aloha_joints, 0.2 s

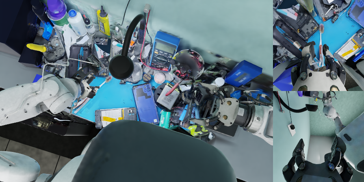R joints -6 -9 -5 -117 140 46 28, 308 -107 330, 1 100 -5, -99 0 -12, 96. L joints 75 -21 -46 -128 33 20 -49, 312 232 62, 37 -22 -90, -51 -86 0, 24. Camera 174 16 1004, 17 5 -98, 29 -96 0
[1.308, -0.361, -0.807, -2.229, 0.582, 0.342, -0.849, 0.20, -0.112, -0.160, -0.094, -2.039, 2.436, 0.804, 0.494, 0.80]

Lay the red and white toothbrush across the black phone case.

[1.323, -0.373, -0.779, -2.212, 0.619, 0.313, -0.822, 0.19, -0.112, -0.160, -0.094, -2.039, 2.436, 0.804, 0.494, 0.80]
